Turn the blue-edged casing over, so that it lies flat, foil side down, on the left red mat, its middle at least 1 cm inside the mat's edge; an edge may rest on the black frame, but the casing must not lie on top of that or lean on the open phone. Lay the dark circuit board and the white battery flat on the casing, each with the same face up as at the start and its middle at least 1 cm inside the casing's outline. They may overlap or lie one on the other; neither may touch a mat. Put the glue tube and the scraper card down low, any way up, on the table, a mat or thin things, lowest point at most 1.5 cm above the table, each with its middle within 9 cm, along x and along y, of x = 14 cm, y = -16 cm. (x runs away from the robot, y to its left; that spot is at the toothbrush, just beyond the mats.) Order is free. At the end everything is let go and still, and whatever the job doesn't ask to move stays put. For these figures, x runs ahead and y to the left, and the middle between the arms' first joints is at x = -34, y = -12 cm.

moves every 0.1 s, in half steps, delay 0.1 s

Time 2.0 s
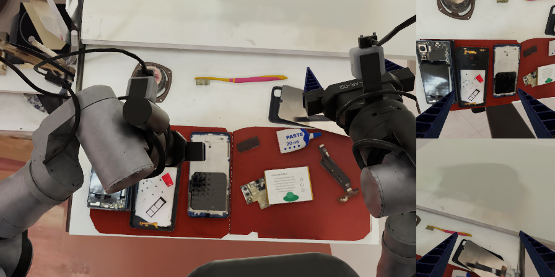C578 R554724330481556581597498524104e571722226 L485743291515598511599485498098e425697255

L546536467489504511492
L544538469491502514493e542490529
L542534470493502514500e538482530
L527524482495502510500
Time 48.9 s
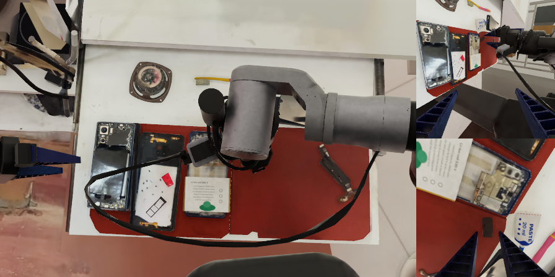C578 R518764303499600501464499593037e574675283 L448722287587549508549413504095e390679220

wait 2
R500506500
R498510500498502498500
R500512498
R500512498
R502514498
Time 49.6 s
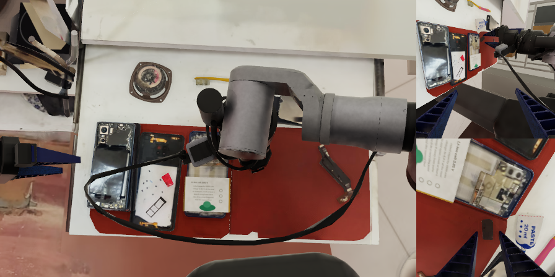C578 R518766303500600500464500593037e574676283 L448722287587549508549413504095e390679220

R500510500
R500506500
R498504500
R498506500
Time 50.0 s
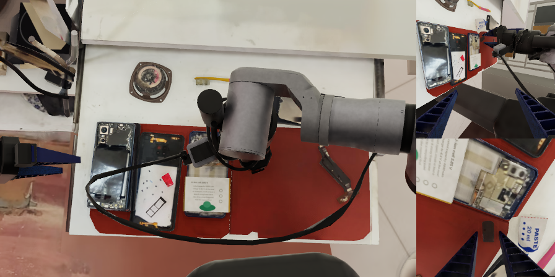C578 R518768303500600500464500593037e573677282 L448722287587549508549413504095e390679220

R500506500
R500506500
R500506500
R500500500
hold
R500498500
R500496498
hold
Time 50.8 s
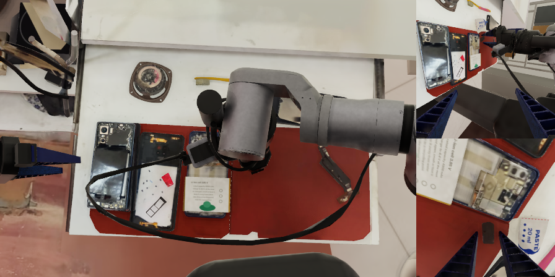C578 R518768303500600500464500593037e573677282 L448722287587549508549413504095e390679220

R500498500500500500495
R502500502500500500495
R502500500500500500477
R500500500500500500479
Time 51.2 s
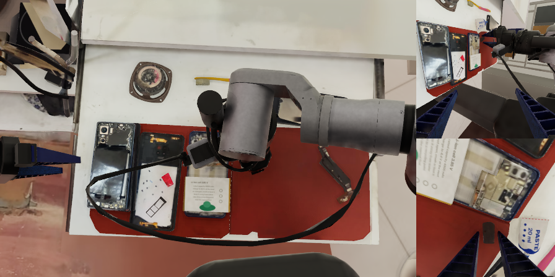C578 R518768303500600500464500593024e573677282 L448722287587549508549413504095e390679220

R498500500500500500488
R500500500500500500494
R500500500500500500494
R500500500500500500494
R500500500500500500504
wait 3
R500492500
R500484500
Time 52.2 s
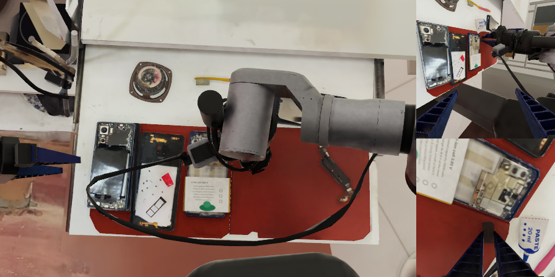C578 R518768303500600500464500593019e573676283 L448722287587549508549413504095e390679220

R492466508
R483452513
R464454526
R452462535500502500500
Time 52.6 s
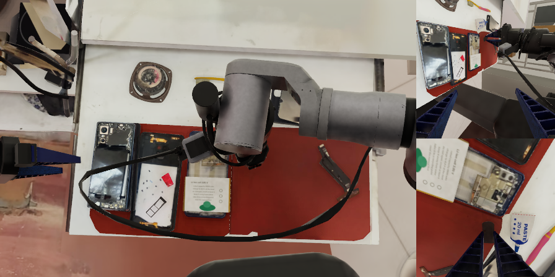C578 R514760305500600500464500593018e570673284 L448722287587549508549413504095e390679220

R460474532
R460490534
R452504537
R450506539500504498500
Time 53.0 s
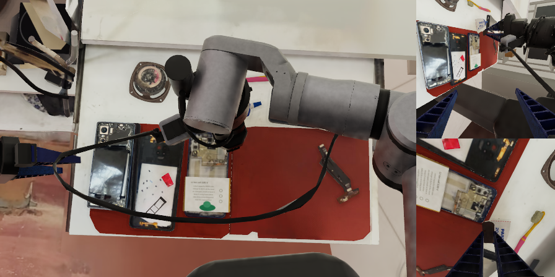C578 R504758312500600500464500593018e559672284 L448722287587549508549413504095e390679220

R460516534
R471524524
R479524519
R483518515
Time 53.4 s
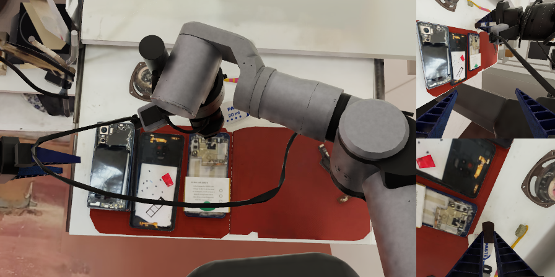C578 R497762317500600499466501594018e547674282 L448722287587549508549413504095e390679220

R489518509
R496518506
R500516504
R500514502
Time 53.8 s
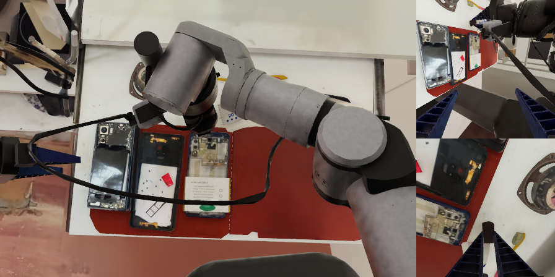C578 R496765319500600500466500594018e542675280 L448722287587549508549413504095e390679220

R500512502
R500512502
R500510502
R500510500
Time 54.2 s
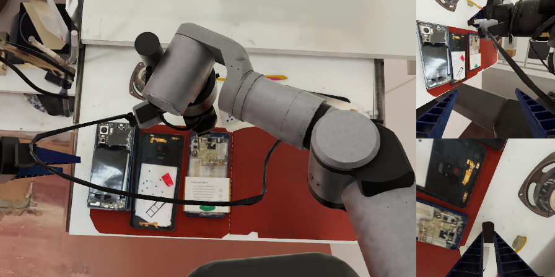C578 R496767319500600500466500594018e541676280 L448722287587549508549413504095e390679220

R500508500
hold
hold
hold
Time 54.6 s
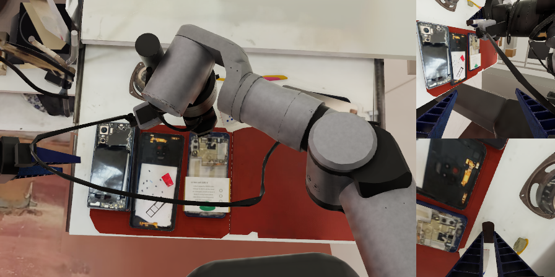C578 R496768319500600500466500594018e541676279 L448722287587549508549413504095e390679220

hold
R500500500500500500514
R500500500500500500511
R500500500500500500507
hold
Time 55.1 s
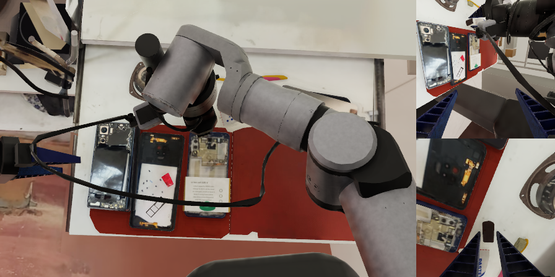C578 R496768319500600500466500594029e541676279 L448722287587549508549413504095e390679220

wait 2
R500490500
R500482500
R508460500
R514444497
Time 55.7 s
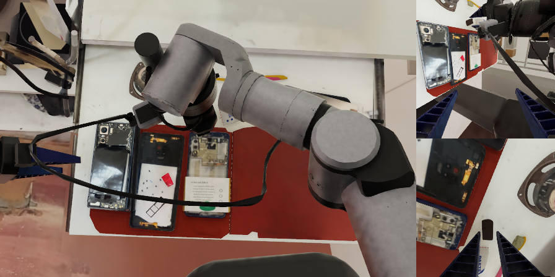C578 R496765319500600500466500594029e544674281 L448722287587549508549413504095e390679220

R533428492
R547422485
R565418482
R571418478
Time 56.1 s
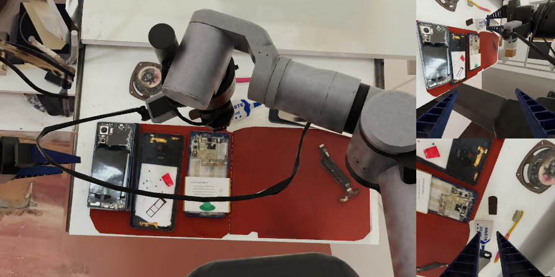C578 R506750317500600500467500594029e558667285 L448722287587549508549413504095e390679220

R577416481
R577416481
R571422482
R567428482
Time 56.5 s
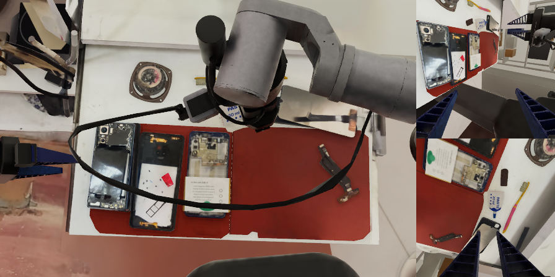C578 R522734314500600500466500594029e575659285 L448722287587549508549413504095e390679220

R547448487
R531466492
R514484495e514474497
R506492498e506480498
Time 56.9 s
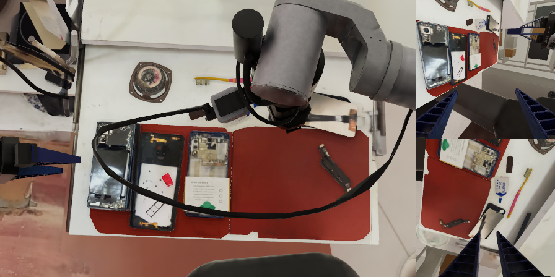C578 R529726312500600500466500594029e583655284 L448722287587549508549413504095e390679220

hold
hold
hold
hold
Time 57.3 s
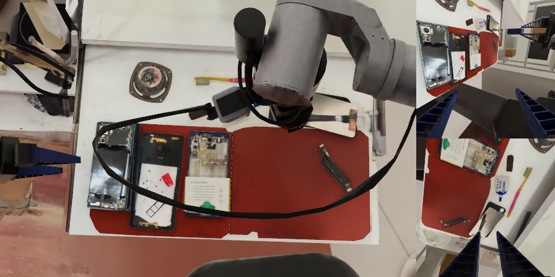C578 R529726312500600500466500594029e584653284 L448722287587549508549413504095e390679220

hold
hold
hold
hold
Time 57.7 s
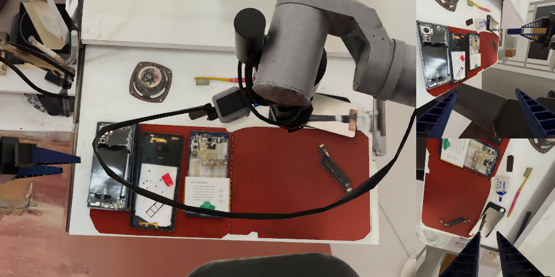C578 R529726312500600500466500594029e584653284 L448722287587549508549413504095e390679220

hold
hold
hold
hold
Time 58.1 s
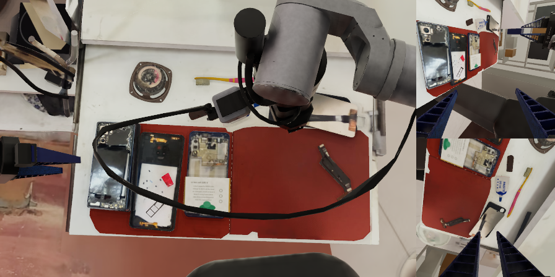C578 R529726312500600500466500594029e584653284 L448722287587549508549413504095e390679220

hold
hold
hold
hold
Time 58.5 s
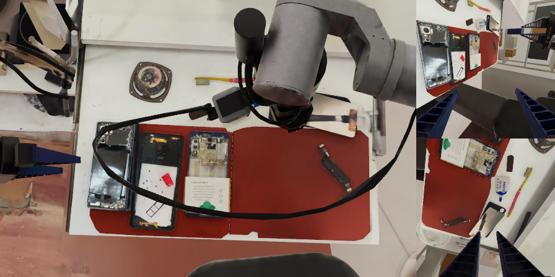C578 R529726312500600500466500594029e584653284 L448722287587549508549413504095e390679220

done
